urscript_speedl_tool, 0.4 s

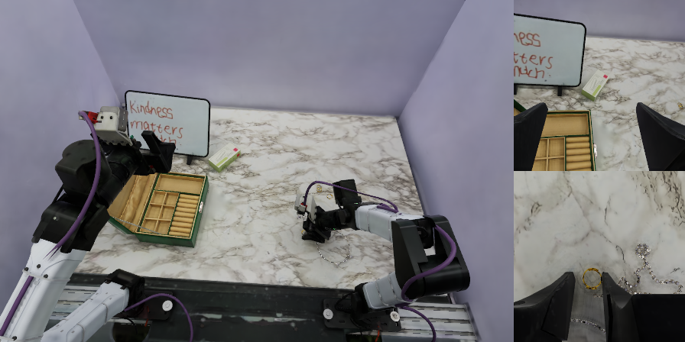R 177 881 385, -70 70 15, 22 0 98, 29. L -219 536 442, 25 14 96, 95 -23 -22, 87. Camera 900, 2 82 57, 100 -3 0

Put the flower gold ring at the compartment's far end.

speedl(in_tool([0.001, 0.002, 0.001, 0.00, 0.00, 0.00]), a=5) # right
rq_move(221) # right
speedl(in_tool([0.000, 0.000, 0.000, 0.00, 0.00, 0.00]), a=5) # left
rq_move(0) # left
